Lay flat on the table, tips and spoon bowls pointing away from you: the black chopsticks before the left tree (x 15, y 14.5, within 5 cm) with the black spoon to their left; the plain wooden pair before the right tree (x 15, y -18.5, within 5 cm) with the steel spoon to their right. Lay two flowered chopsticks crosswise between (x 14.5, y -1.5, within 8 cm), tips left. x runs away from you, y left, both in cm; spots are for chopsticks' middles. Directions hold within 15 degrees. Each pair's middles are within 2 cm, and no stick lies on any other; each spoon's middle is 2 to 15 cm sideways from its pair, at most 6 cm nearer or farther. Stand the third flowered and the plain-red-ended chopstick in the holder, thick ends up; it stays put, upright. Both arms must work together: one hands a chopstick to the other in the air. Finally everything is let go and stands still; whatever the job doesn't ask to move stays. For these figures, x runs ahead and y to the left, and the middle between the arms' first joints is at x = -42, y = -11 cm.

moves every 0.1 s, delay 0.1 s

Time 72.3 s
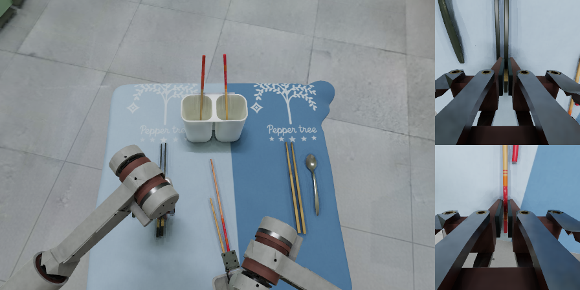C567 R512679247499600500597501525005e593619219 L473677282501600496600499504005e419618220

R500500500500500500495
hold
R500495500 L500499500501501500514
R500491500500500500504 L500499500501501500508
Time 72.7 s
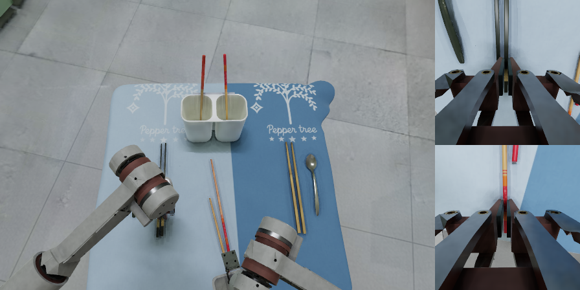C567 R512679246500600500597500525004e593618219 L472677282501600496600500504007e419618220

R501480501 L499492500
R503469503 L499484500
R514475513500499500500 L501479501
R524485521500498500500 L501477501
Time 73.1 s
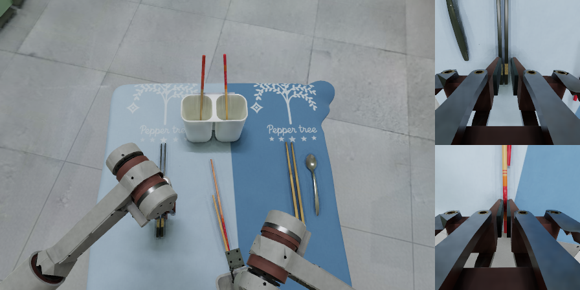C567 R514669248499600500596501526004e595616223 L472672282500600496600500503013e419617221

R538492530500497500500 L507485499
R548496537500497500500 L514495497500499500500
R551497540501497500500 L533499491501496500500
R552497541501497500500 L551499486502495500500
